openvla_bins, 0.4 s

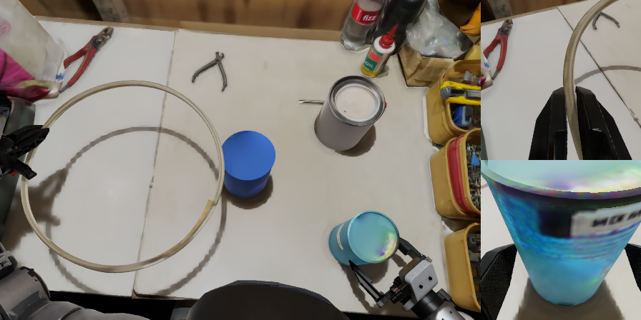R 239 166 644, -56 -62 56, 81 -56 19, 82. L -336 -52 594, 41 -53 74, 88 45 -17, 7. Camera 732, 0 -32 -95

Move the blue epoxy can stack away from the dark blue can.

157 149 98 128 137 152 255 128 128 128 128 128 128 0
